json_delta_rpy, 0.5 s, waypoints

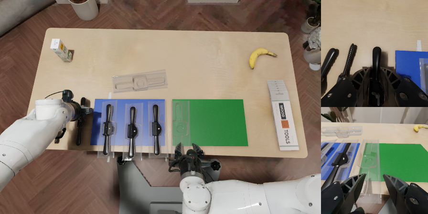R 384 -54 46, 75 5 -66, 7 -100 -1, 43. L 512 404 15, 34 4 -94, 11 -99 0, 24. Camera 293 32 854, 29 3 -96, 7 -100 -1

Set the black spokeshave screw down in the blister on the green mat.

{"right": {"position": {"x": -3.9, "y": 14.9, "z": 38.6}, "rotation": {"roll": 11.8, "pitch": 3.5, "yaw": 3.5}, "grip": 0.53}, "left": {"position": {"x": -8.7, "y": -26.4, "z": 55.7}, "rotation": {"roll": -6.1, "pitch": -0.7, "yaw": 0.0}, "grip": 0.00}}
